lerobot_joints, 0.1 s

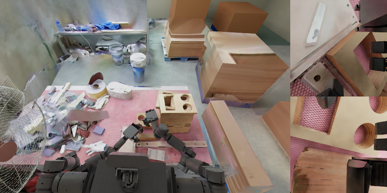R joints -63 102 -147 77 134 53 47, 579 -91 119, -2 -6 -100, -97 26 0, 85, tips -59 -46 148, -85 -142 146, -59 -160 143, -6 -90 64. L joints -108 -81 -34 76 -69 18 -135, 441 9 86, -7 -32 -95, 98 -19 0, 64, tips -58 75 134, -69 146 128, -47 172 130, -11 105 33. Camera -100 -66 1216, 67 3 -74, 5 -100 1
{"right_j1.pos": -62.8, "right_j2.pos": 101.8, "right_j3.pos": -146.9, "right_j4.pos": 77.5, "right_j5.pos": 134.4, "right_j6.pos": 52.6, "right_j7.pos": 46.6, "right_grip.pos": 68, "right_thumb_x.pos": -59.5, "right_thumb_y.pos": -45.6, "right_thumb_z.pos": 147.6, "right_index_x.pos": -84.5, "right_index_y.pos": -142.5, "right_index_z.pos": 146.2, "right_middle_x.pos": -59.4, "right_middle_y.pos": -159.9, "right_middle_z.pos": 143.3, "right_ring_x.pos": -5.6, "right_ring_y.pos": -90.1, "right_ring_z.pos": 64.1, "left_j1.pos": -108.3, "left_j2.pos": -81.1, "left_j3.pos": -33.7, "left_j4.pos": 75.6, "left_j5.pos": -69.4, "left_j6.pos": 18.2, "left_j7.pos": -134.7, "left_grip.pos": 50, "left_thumb_x.pos": -58.2, "left_thumb_y.pos": 74.9, "left_thumb_z.pos": 134.5, "left_index_x.pos": -69.5, "left_index_y.pos": 146.3, "left_index_z.pos": 128.0, "left_middle_x.pos": -47.2, "left_middle_y.pos": 171.9, "left_middle_z.pos": 129.8, "left_ring_x.pos": -10.9, "left_ring_y.pos": 104.8, "left_ring_z.pos": 32.6}

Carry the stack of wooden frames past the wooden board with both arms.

{"right_j1.pos": -64.7, "right_j2.pos": 102.8, "right_j3.pos": -144.5, "right_j4.pos": 77.6, "right_j5.pos": 132.9, "right_j6.pos": 51.0, "right_j7.pos": 44.8, "right_grip.pos": 71, "right_thumb_x.pos": -59.5, "right_thumb_y.pos": -46.0, "right_thumb_z.pos": 147.5, "right_index_x.pos": -84.1, "right_index_y.pos": -141.7, "right_index_z.pos": 146.0, "right_middle_x.pos": -59.0, "right_middle_y.pos": -159.2, "right_middle_z.pos": 143.2, "right_ring_x.pos": -5.6, "right_ring_y.pos": -90.0, "right_ring_z.pos": 63.9, "left_j1.pos": -111.3, "left_j2.pos": -82.9, "left_j3.pos": -31.7, "left_j4.pos": 70.6, "left_j5.pos": -66.8, "left_j6.pos": 19.8, "left_j7.pos": -139.2, "left_grip.pos": 53, "left_thumb_x.pos": -58.2, "left_thumb_y.pos": 74.9, "left_thumb_z.pos": 134.5, "left_index_x.pos": -69.4, "left_index_y.pos": 146.1, "left_index_z.pos": 127.9, "left_middle_x.pos": -47.1, "left_middle_y.pos": 171.7, "left_middle_z.pos": 129.8, "left_ring_x.pos": -11.0, "left_ring_y.pos": 104.8, "left_ring_z.pos": 32.4}
